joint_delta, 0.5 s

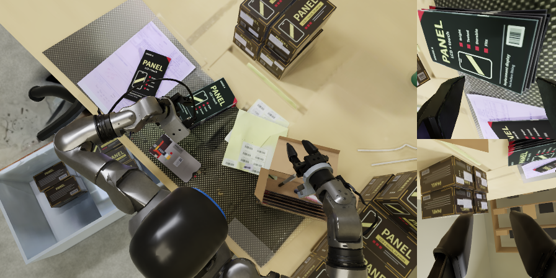R joints -103 -84 77 -12 -82 -37 -20, 316 -62 192, 41 71 -58, -82 56 10, 33. L joints 21 79 27 -40 14 12 -62, 223 230 76, 47 -12 -87, -82 31 -48, 64. Camera 80 7 916, 15 13 -98, 65 -76 0

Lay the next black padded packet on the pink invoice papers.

R500500500500500500500501 L457541446536444492491501
